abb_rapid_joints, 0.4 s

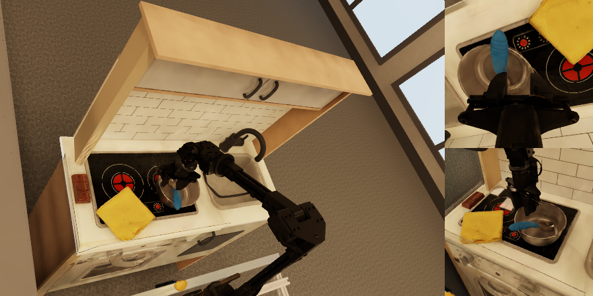R joints 5 10 23 -7 55 28, 302 10 77, 0 -10 -100, 34 94 -9, 32. Camera 1 500 790, 37 -65 -67, -32 -76 56
MoveAbsJ [5.1,9.8,23.4,-6.8,55.3,28.5], vmax, fine, tool0;
g_MoveTo 32.2;

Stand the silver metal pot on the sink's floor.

MoveAbsJ [7.7,13.3,18.8,-9.1,58.6,29.0], vmax, fine, tool0;
g_MoveTo 32.7;
